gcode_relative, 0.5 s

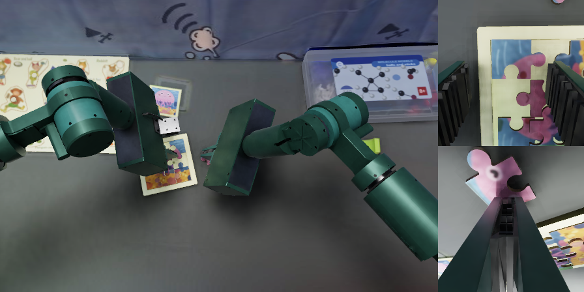R 408 12 23, 15 44 -89, -95 32 -1, 2. L 427 93 38, 5 -27 -96, -98 -21 1, 45. Camera 221 -8 714, 28 0 -96, 0 -100 0

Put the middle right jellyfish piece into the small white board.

T1 G91 G1 X1.6 Y-62.0 Z12.4 A-2.1 B1.3 C8.4 S42.6
T2 G91 G1 X-29.5 Y-46.8 Z0.8 A0.1 B-1.0 C-0.3 S43.6
